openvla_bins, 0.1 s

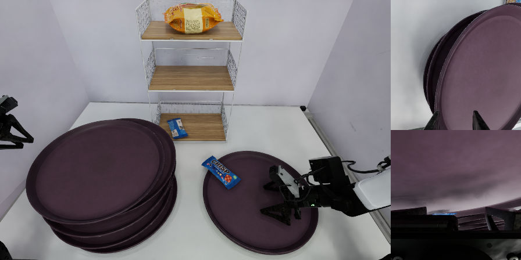R 217 210 606, -81 24 54, -37 52 -77, 92. L -439 30 504, 36 44 82, 89 -43 -16, 33. Camera 589, 1 -75 -66

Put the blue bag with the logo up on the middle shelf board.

128 129 129 128 129 128 246 128 128 128 128 128 128 90
